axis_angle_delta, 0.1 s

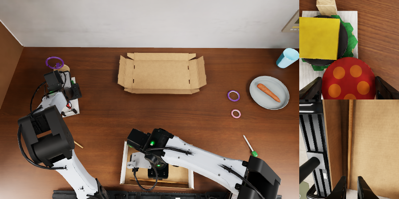R 103 36 113, -25 1 -97, 97 -4 -25, 14. L 468 450 36, 54 16 -83, 30 -96 1, 57. Camera 42 55 868, 42 2 -91, 2 -100 -1

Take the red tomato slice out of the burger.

right position: 0.0 0.0 0.0; gripper: 1.3
left position: 1.3 1.7 3.2; rotation: 0.30 -0.93 -0.19 5.8; gripper: 5.1
